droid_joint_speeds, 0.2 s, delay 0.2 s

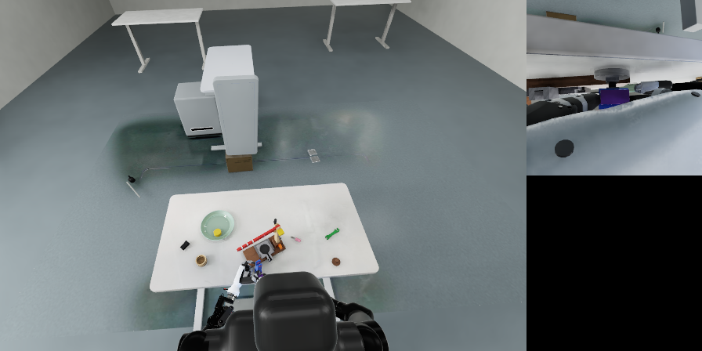R joints 19 -7 24 66 103 -23 -30, 311 54 33, 78 43 -46, -45 89 7, 22, tips -26 118 185, -32 166 206, -38 125 157, -59 130 148, -79 136 140. L joints 3 4 -48 -63 70 13 -40, 337 69 87, 25 -94 22, 97 24 -6, 26, tips 10 116 196, 12 177 203, 23 127 151, 45 133 146, 66 138 140. Camera -45 34 1238, 65 -2 -76, -5 -100 -2

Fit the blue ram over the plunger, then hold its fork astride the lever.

[-0.06, -0.06, -0.02, 0.10, -0.01, 0.05, 0.01, 1.00, 0.000, 0.000, 0.000, 0.000, 0.000, 0.000, 0.000, 0.000, 0.000, 0.000, 0.000, 0.000, 0.000, 0.000, 0.000, 0.00, 0.01, 0.00, 0.00, 0.00, -0.01, -0.01, 1.00, 0.000, 0.000, 0.000, 0.000, 0.000, 0.000, 0.000, 0.000, 0.000, 0.000, 0.000, 0.000, 0.000, 0.000, 0.000]
